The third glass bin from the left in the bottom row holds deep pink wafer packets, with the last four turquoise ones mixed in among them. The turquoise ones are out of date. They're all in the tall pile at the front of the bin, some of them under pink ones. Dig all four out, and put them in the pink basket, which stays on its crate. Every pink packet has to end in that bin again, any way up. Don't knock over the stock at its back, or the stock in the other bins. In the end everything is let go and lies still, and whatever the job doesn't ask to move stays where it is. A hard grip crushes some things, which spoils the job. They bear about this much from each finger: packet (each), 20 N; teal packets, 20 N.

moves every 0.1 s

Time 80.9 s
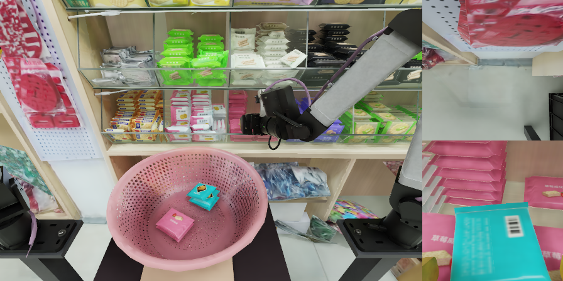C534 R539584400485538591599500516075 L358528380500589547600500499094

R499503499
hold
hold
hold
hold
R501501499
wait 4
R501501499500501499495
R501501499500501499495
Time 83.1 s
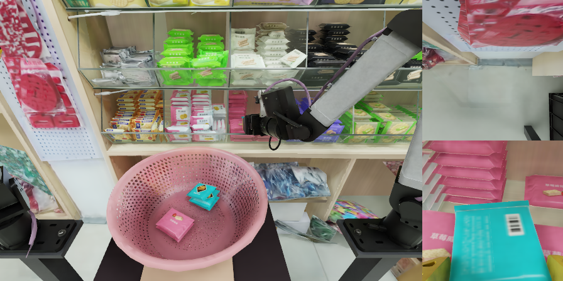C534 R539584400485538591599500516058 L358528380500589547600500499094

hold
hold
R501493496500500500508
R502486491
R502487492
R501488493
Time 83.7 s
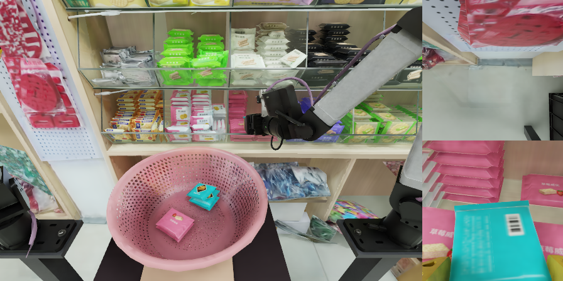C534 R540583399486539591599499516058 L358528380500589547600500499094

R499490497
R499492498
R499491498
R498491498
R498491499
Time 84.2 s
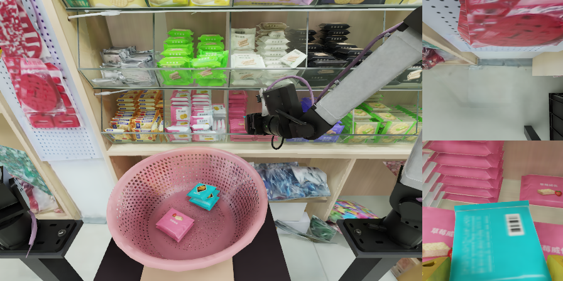C534 R540582398486539591599498516058 L358528380500589547600500499094

R498493499
R499497500
hold
hold
hold
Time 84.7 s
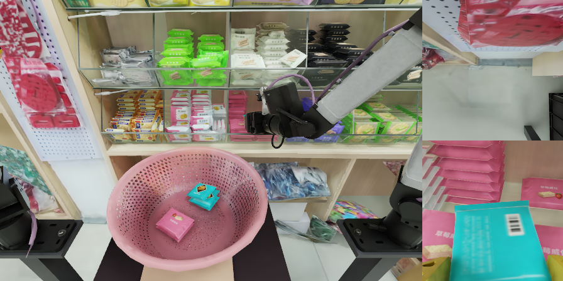C534 R540581398486539591599499516058 L358528380500589547600500499094

R501497490
R503495480
R508495459499496500500
R512498445498493499500
R513503432496489497500
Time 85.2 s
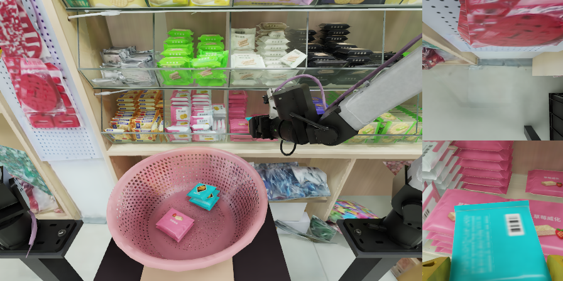C534 R541578384478538590597501523058 L358528380500589547600500499094

R510507426494487496500
R493516428489483492500
R480524432485481487500
R465534441480479481500
R455535447479478478500
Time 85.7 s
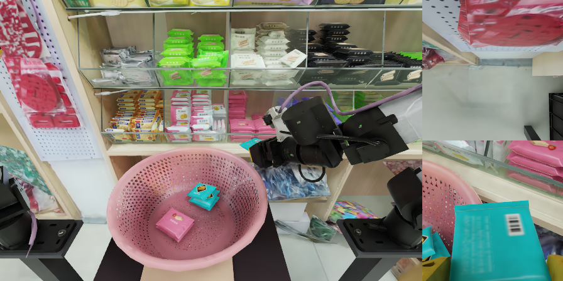C534 R532581355459552575587497549058 L358528380500589547600500499094

R446532451477477479500
R444532448476475480500
R446538447476475480500
R447543447475474479500
R459554458478479481500
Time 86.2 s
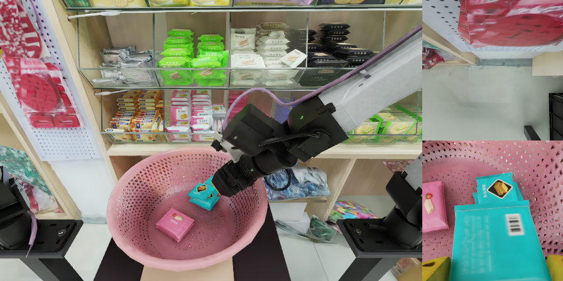C534 R508592337455577545568496573058 L358528380500589547600500499094

R471561469481484482500
R487560481486489485500
R493555489489492488500
R495542494492494493500
R492532497495496497500
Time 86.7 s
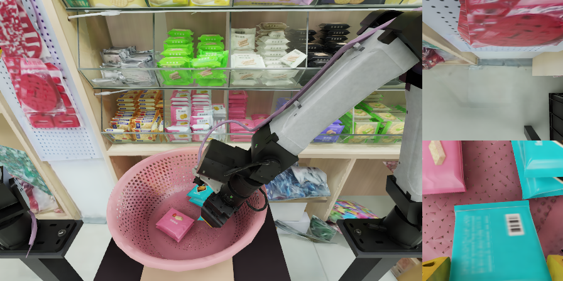C534 R505612331466590529560497580058 L358528380500589547600500499094

R491524500497497500500
R491521501498497501500
R492518501498497501500
R495518501498497500500
R498515500498498499500
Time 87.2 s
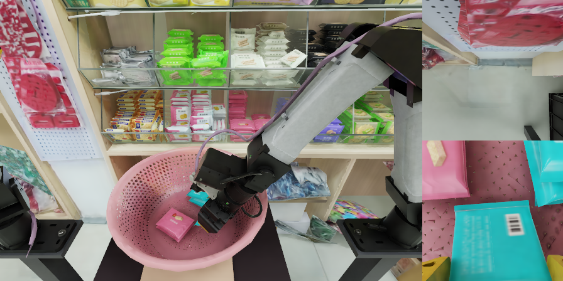C534 R502617331464589528560499580058 L358528380500589547600500499094

R500513500498498498500
R501512500498498498500
R502511500498498497500
R502512500498498497500
R503512499498498497500
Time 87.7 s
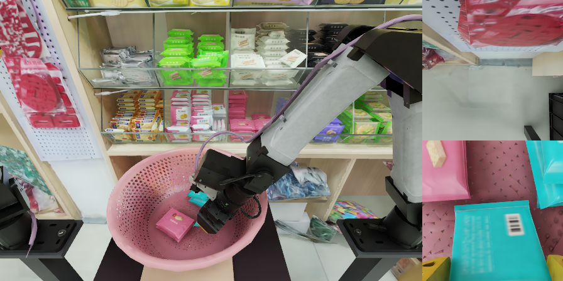C534 R502618331465589527560499580058 L358528380500589547600500499094

R502509499498498497500
R500504500
hold
hold
hold
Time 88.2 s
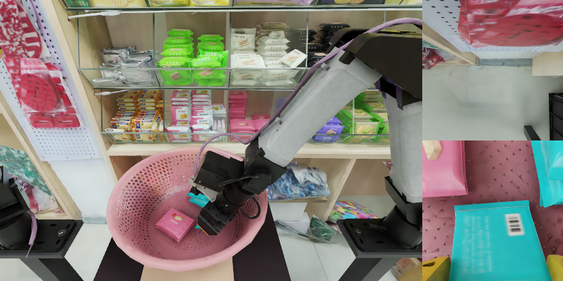C534 R502620331465590525558499581058 L358528380500589547600500499094

hold
hold
hold
R501500500500500500520
R501500500500500500520
R501500500500500500512
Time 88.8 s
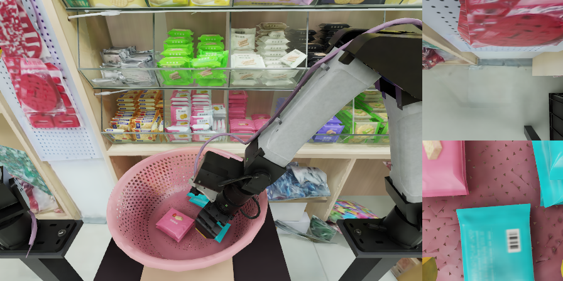C534 R502620331465590525558499581077 L358528380500589547600500499094

hold
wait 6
R494491496502500502500
R487482493504500505500
R477476489507499511500
R467469485511499516500
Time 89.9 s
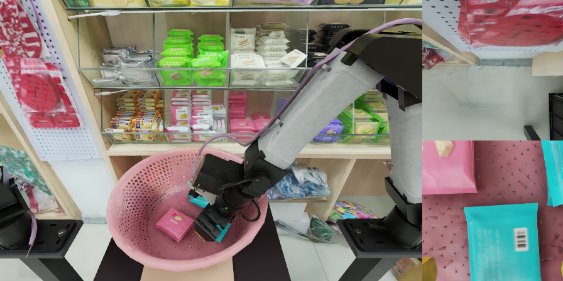C534 R501619328464589527556498583077 L358528380500589547600500499094

R464468487512500519500
R465470492511502520500
R471474498509504518500
R477478500508504516500
R483483500506504513500
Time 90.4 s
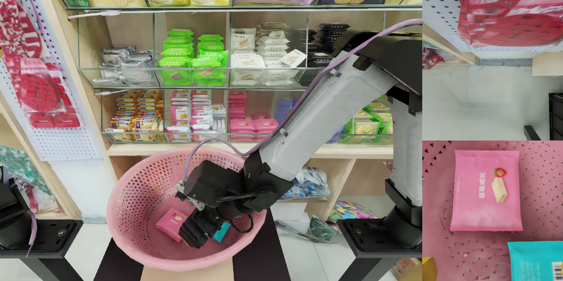C534 R490613325449579535554498584077 L358528380500589547600500499094

R487487499505503511500
R492491500504503508500
R495494500503503506500
R497496500502503504500
R499498500501503503500
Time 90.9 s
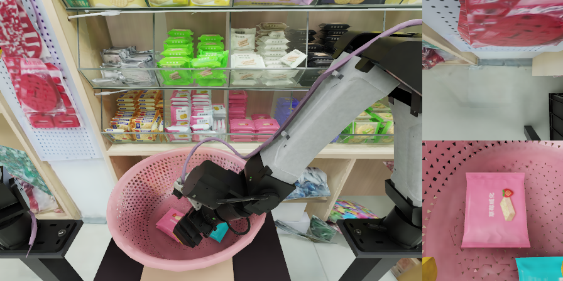C534 R488611325444574537554499584077 L358528380500589547600500499094

R500498500501503502500
R500498500501503502500
R500499500501502502500
hold
hold
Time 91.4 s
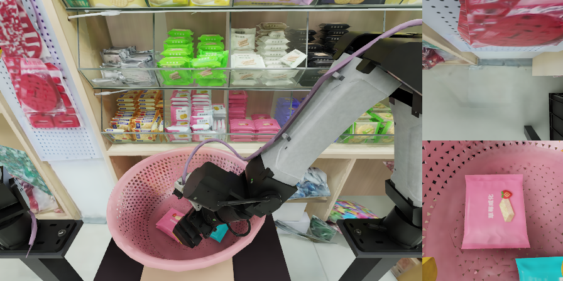C534 R487611325444573539556499583077 L358528380500589547600500499094

hold
hold
hold
hold
R494512503
R488522506
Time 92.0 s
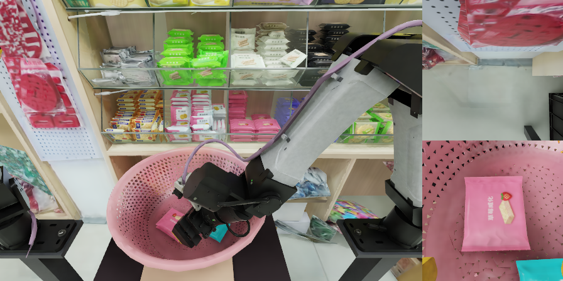C534 R487612325444573540557499582077 L358528380500589547600500499094

R484528508
R481522508
R480507508500499503500
R479500507500498505500
R481500506500498504500
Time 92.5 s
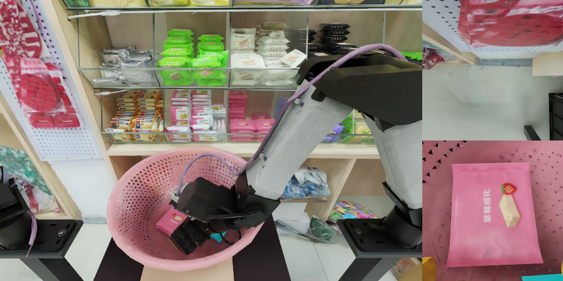C534 R484621327445573540558498582077 L358528380500589547600500499094

R483504506500498503500
R485506505
R486505505
R486503505499497501500
R486503505499497501500
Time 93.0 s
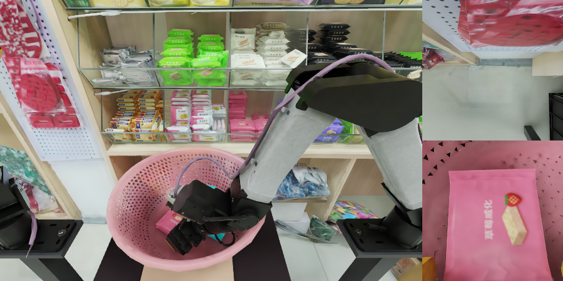C534 R482624328445573541558498581077 L358528380500589547600500499094

R487503504499497501500
R489502503499497501500
R491500501499497501500
R492498501
R492498501
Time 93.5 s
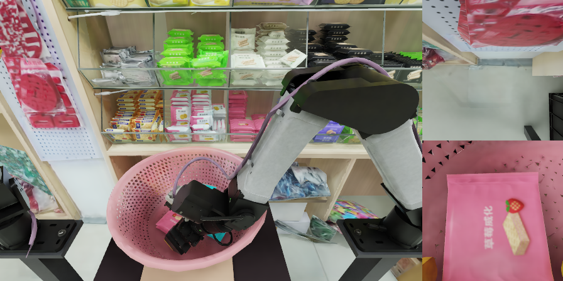C534 R481625329445573541558498582077 L358528380500589547600500499094

R492498501
R493498501
R494499501
R496500500
R498501500
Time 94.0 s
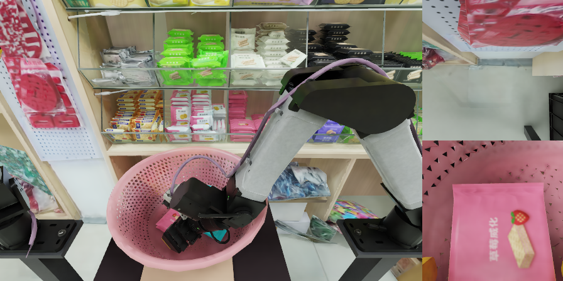C534 R479625329443572539556499583077 L358528380500589547600500499094

hold
hold
hold
hold
R500500500500501500495
R500500500500500500495
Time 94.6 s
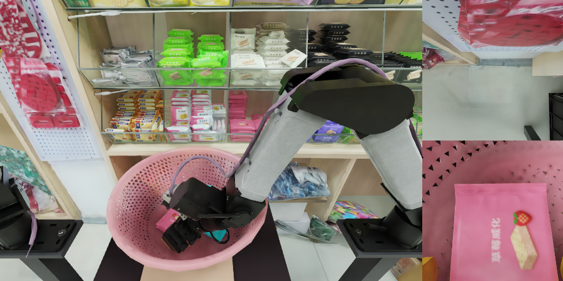C534 R478625329443572539556500583074 L358528380500589547600500499094

R501500500500500500495
R501500500500501499495
R501500500500500499495
R501500500500500499495
R502501500500500499495
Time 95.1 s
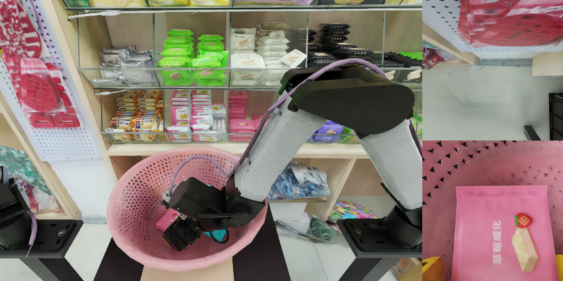C534 R478625329443572539556500583066 L358528380500589547600500499094

R502501500500500499495
R502501500500501499495
R501501500500500500495
R501500500500500500495
R501500500500500500495
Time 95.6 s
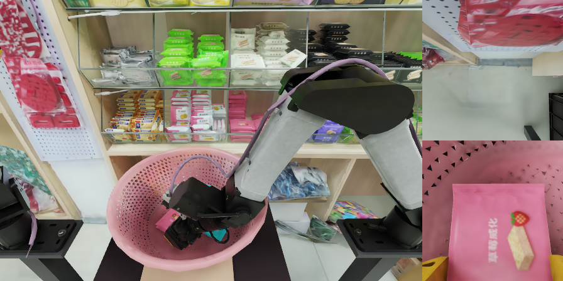C534 R479625329443573539556499583058 L358528380500589547600500499094

R500500499500500500495
hold
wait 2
R501492500
R501484500
R502479499
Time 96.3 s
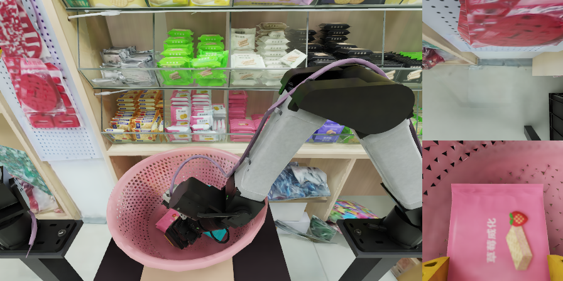C534 R479625329444573539556499583056 L358528380500589547600500499094

R503475498
R500476499
R499481500
R500487500
R501489500
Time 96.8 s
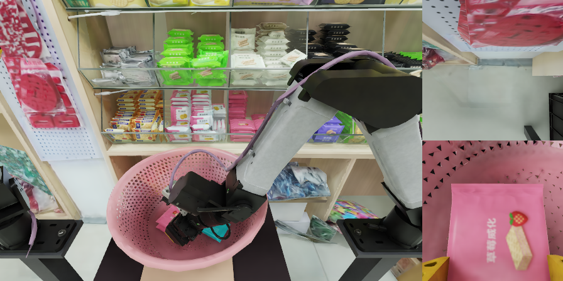C534 R480622329445574539556498583056 L358528380500589547600500499094

R500488500
R499488500
R499489500
R499492500
R500496500
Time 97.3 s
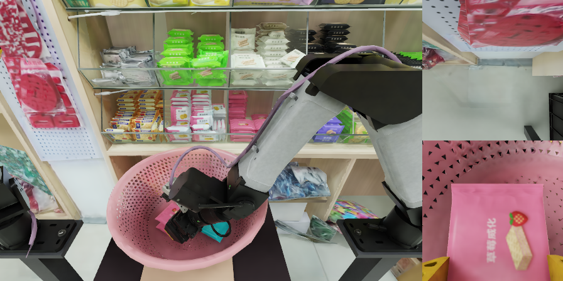C534 R479619329444573539556499583056 L358528380500589547600500499094

hold
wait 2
R501489499502502503500
R503479498503503505500
R507456497507506510500
R508436497510509515500
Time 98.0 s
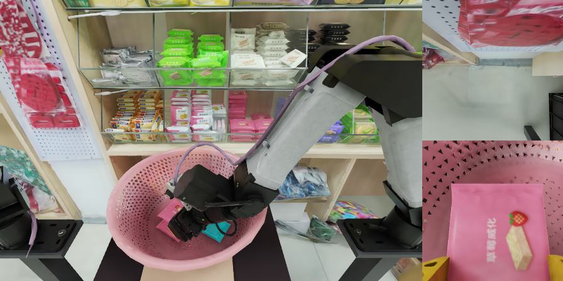C534 R482612328442570542558498582056 L358528380500589547600500499094

R523430509513515517500
R537432522514520517500
R554449540514524513500
R562463549514527510500
R565470552513527508500
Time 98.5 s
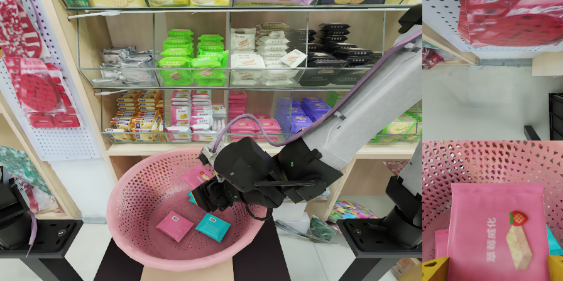C534 R500590336443552564574497568056 L358528380500589547600500499094

R567471555512528508500
R567469554512528509500
R567469552512527509500
R564472553512527508500
R561475554512527506500
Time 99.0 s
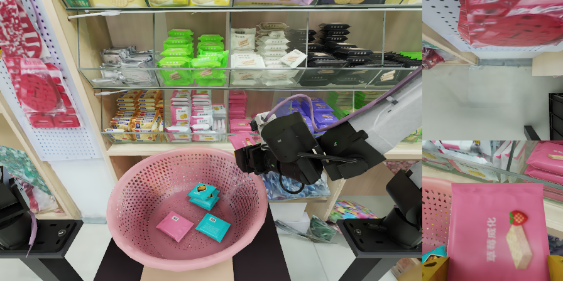C534 R527580357465537586593499538056 L358528380500589547600500499094

R545482558510527504500
R532488560509527502500
R515495561507525500500
R503498561505522499500
R496497556503516501500
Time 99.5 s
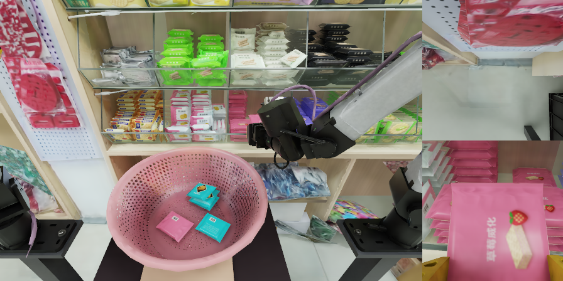C534 R539578381496531595600499504056 L358528380500589547600500499094

R496498550501511501500
R497502540500505500500
R494506534498501499500
R492509526497498499500
R490509522496497499500
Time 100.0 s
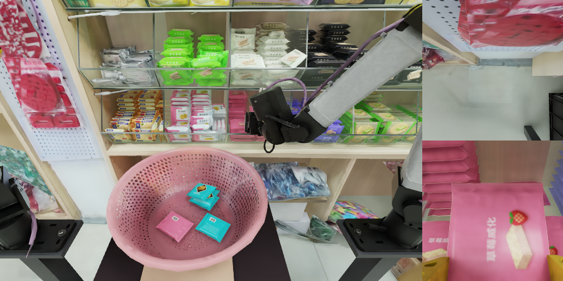C534 R541579395505532595600500495056 L358528380500589547600500499094

R490509517497497499500
R491510514497497499500
R492510510497497498500
R493507508498498498500
R493505506
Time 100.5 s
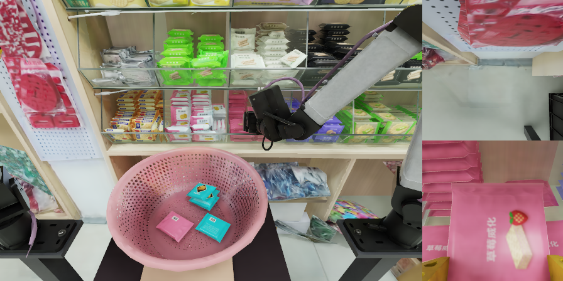C534 R540580398503534594600501496056 L358528380500589547600500499094

R493505506
R494506505
R494506505
R496504504
R498502503
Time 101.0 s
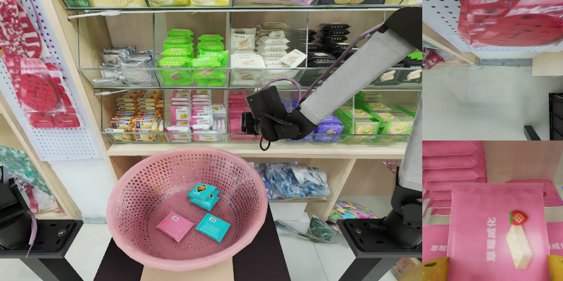C534 R539581399503535594600500497056 L358528380500589547600500499094

hold
hold
hold
hold
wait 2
R500500500500500500521
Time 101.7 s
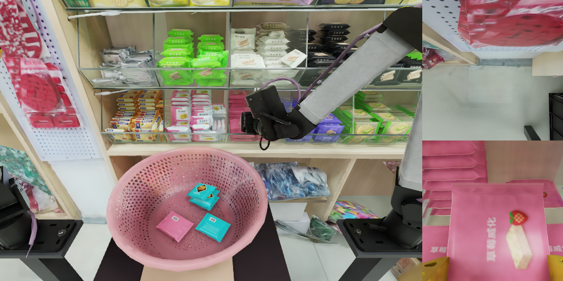C534 R539582399503535594600499497060 L358528380500589547600500499094

R500500500500500500521
R500500500500500501513
hold
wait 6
R501498488
R501496478
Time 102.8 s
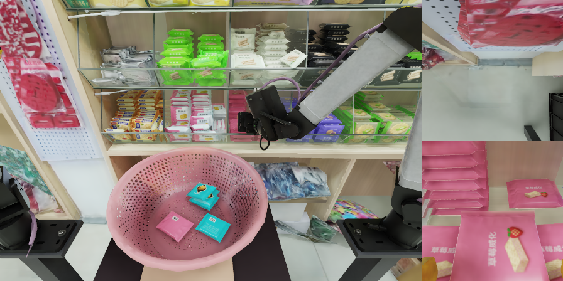C534 R538582399502535594600499498077 L358528380500589547600500499094

R502495455499495500500
R503493436499491500500
R502493424499487499500
R500495421498485499500
R488505424494482496500
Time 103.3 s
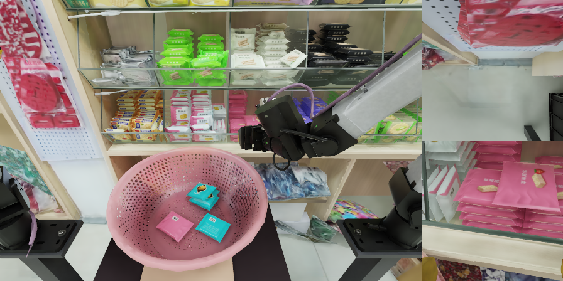C534 R533579372482538591598501519077 L358528380500589547600500499094

R478512429491481493500
R466521437489479489500
R457523442487477488500
R448523444485475488500
R445525442484473488500
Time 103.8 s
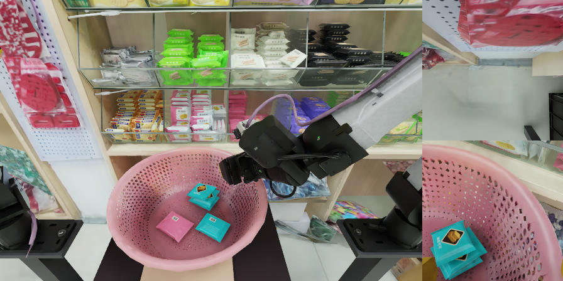C534 R515585347459553575586496550077 L358528380500589547600500499094

R445526440484471488500
R446528439484470487500
R449532445485472487500
R452536451486474487500
R465541466489480488500
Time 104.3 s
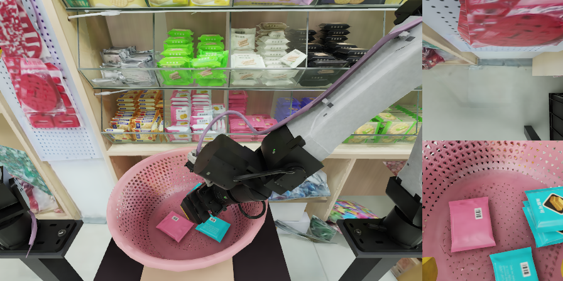C534 R493596327447571547566499575077 L358528380500589547600500499094

R477543479492486490500
R488538489495491492500
R490531496496494495500
R489520498497496498500
R489514501
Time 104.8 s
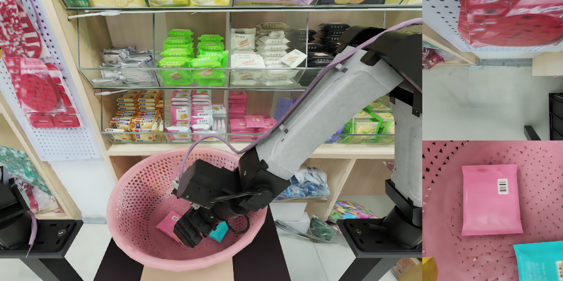C534 R489611324451579537559499581077 L358528380500589547600500499094

R490510501
R492509500500498500500
R494505500
R495501500
R497499500
